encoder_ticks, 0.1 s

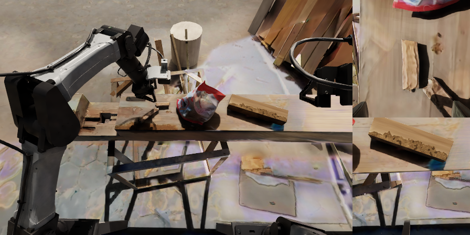R joints -13 77 98 -84 -6 -11, 272 -346 309, 46 0 -89, -2 -100 -1, 98. L joints -22 140 131 -72 20 64, 452 58 85, 1 -37 -93, -100 -5 1, 60. Camera 53 -39 585, 50 2 -86, 2 -100 -1
1896,2919,3158,1092,1978,1928,98,1799,3638,3534,1231,2273,2772,60

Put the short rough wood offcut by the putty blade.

1896,2919,3158,1092,1978,1928,98,1787,3646,3501,1278,2270,2754,58
